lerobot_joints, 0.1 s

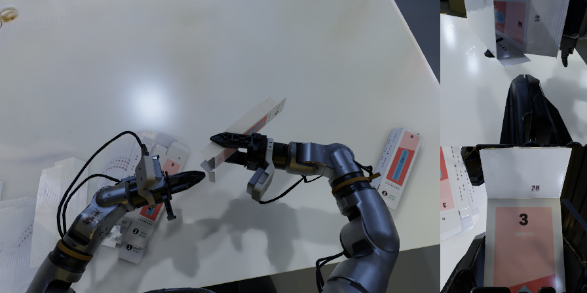R joints -48 -51 39 32 -30 -68 -8, 318 -48 135, 28 96 -3, 13 0 99, 49. L joints -28 46 -28 -11 -53 14 -43, 273 -8 105, 21 -98 -4, -97 -22 13, 0. Camera 88 -28 653, 41 -5 -91, -11 -99 0
{"right_j1.pos": -48.2, "right_j2.pos": -51.1, "right_j3.pos": 38.8, "right_j4.pos": 31.6, "right_j5.pos": -29.8, "right_j6.pos": -68.5, "right_j7.pos": -7.9, "right_grip.pos": 59, "left_j1.pos": -27.7, "left_j2.pos": 46.2, "left_j3.pos": -27.6, "left_j4.pos": -10.6, "left_j5.pos": -52.8, "left_j6.pos": 14.2, "left_j7.pos": -42.6, "left_grip.pos": 0}

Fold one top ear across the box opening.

{"right_j1.pos": -48.2, "right_j2.pos": -51.1, "right_j3.pos": 38.8, "right_j4.pos": 31.6, "right_j5.pos": -29.8, "right_j6.pos": -68.5, "right_j7.pos": -7.9, "right_grip.pos": 45, "left_j1.pos": -28.2, "left_j2.pos": 45.6, "left_j3.pos": -27.1, "left_j4.pos": -15.2, "left_j5.pos": -53.1, "left_j6.pos": 18.0, "left_j7.pos": -34.1, "left_grip.pos": 0}
